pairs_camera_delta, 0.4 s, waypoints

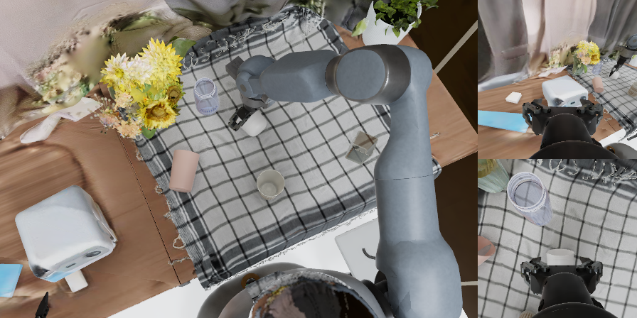R 31 -116 1249, -4 24 97, 76 -63 19, 103. L -447 277 880, -1 -60 80, 100 -4 -1, 103. Camera 1184, 0 -30 -95

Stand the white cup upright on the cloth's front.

R: position x=-1 y=+0 z=+0 rotation rx=-0.1 ry=-0.1 rz=-0.1 grip=-40 | L: position x=+0 y=+0 z=+0 rotation rx=+0.0 ry=-0.1 rz=+0.0 grip=-1
